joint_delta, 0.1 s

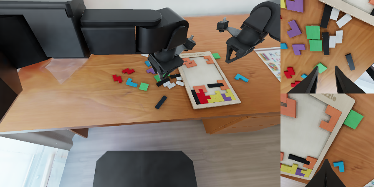R joints -64 54 70 -92 -75 -3 89, 562 -308 64, -1 0 -100, 54 -84 -1, 0. L joints 76 -11 -91 99 77 27 -88, 492 -43 67, 0 -1 -100, -88 -48 1, 30. Torso joints 140. Base. Camera 219 25 409, 50 0 -87, 0 -100 0

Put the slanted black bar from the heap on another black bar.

L500500500500500500500498 B508501500
